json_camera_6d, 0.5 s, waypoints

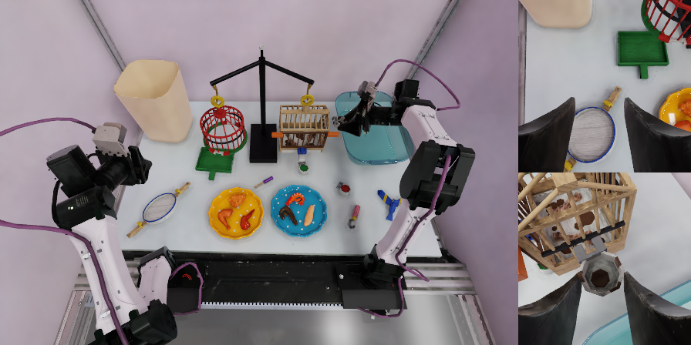R 284 -170 857, -85 -15 50, 41 -79 46, 38. L -325 -28 685, 13 -56 82, 99 10 -9, 45. Camera 849, -3 -51 -86
{"right": {"position": [0.284, -0.170, 0.857], "rotation": [-0.326, -0.594, -0.735, 0.410, -0.790, 0.456], "gripper": 0.038}, "left": {"position": [-0.325, -0.028, 0.685], "rotation": [0.031, -0.823, -0.567, 0.990, 0.101, -0.093], "gripper": 0.045}}

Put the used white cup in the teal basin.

{"right": {"position": [0.340, -0.218, 0.907], "rotation": [-0.282, -0.684, -0.673, 0.699, -0.627, 0.345], "gripper": 0.000}, "left": {"position": [-0.325, -0.028, 0.685], "rotation": [0.030, -0.824, -0.565, 0.990, 0.101, -0.095], "gripper": 0.046}}
